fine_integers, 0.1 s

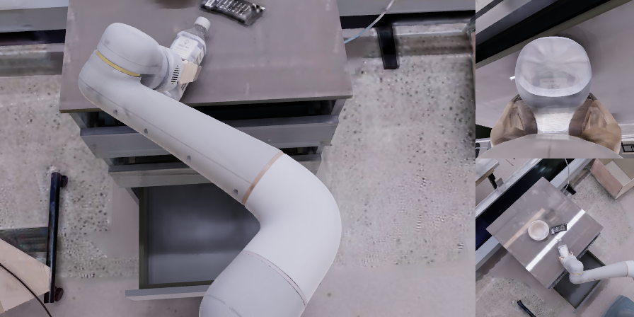R 754 36 35, 51 -26 -82, 46 89 0, 61. Camera 225 -42 830, 37 -3 -93, -8 -100 0
75366,3554,3467,6039,24727,-1904,6081

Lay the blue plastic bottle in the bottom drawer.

74830,3808,6234,6017,24717,-1847,2008
